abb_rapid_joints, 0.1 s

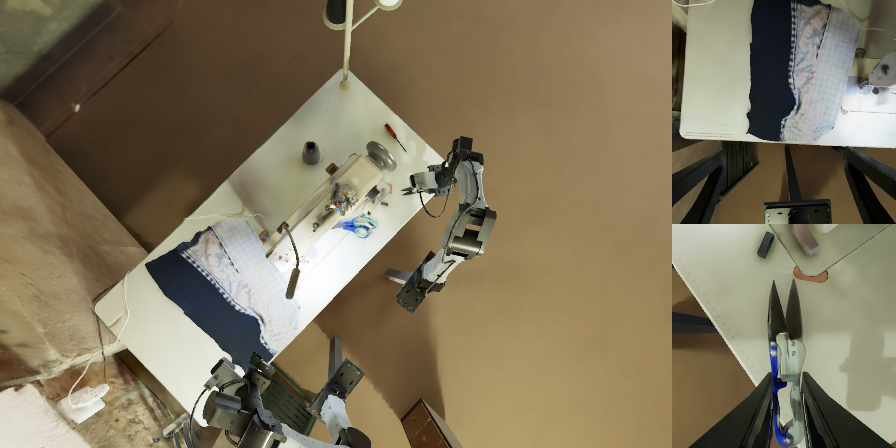R joints -63 114 78 -65 -21 -116, 195 -483 52, 23 32 -92, 78 -63 -2, 24. L joints 12 78 97 -83 7 11, 279 268 313, 45 -3 -89, -2 -100 2, 98. Camera 274 -101 1324, 6 -8 -100, -77 -63 0
T_ROB_R: MoveAbsJ [-63.3,113.8,77.7,-65.3,-20.9,-116.3], vmax, fine, tool0;
T_ROB_R: g_MoveTo 24.1;
T_ROB_L: MoveAbsJ [12.0,77.7,97.3,-83.4,6.9,11.3], vmax, fine, tool0;
T_ROB_L: g_MoveTo 98.2;

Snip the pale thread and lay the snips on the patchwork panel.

T_ROB_R: MoveAbsJ [-63.4,112.3,78.4,-66.4,-20.5,-116.6], vmax, fine, tool0;
T_ROB_R: g_MoveTo 24.2;
